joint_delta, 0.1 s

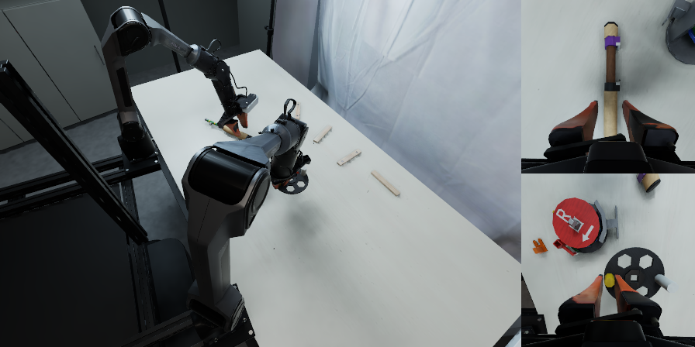R joints 32 103 -69 7 57 -56, 289 -97 98, 3 12 -99, 99 -12 1, 14. L joints 2 105 -54 -30 37 81, 333 202 46, 16 -29 -94, -89 -45 -1, 38. Camera 14 -423 688, 33 51 -79, 84 -54 1

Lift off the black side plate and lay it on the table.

R464516518491463598486 L500500500500500500501
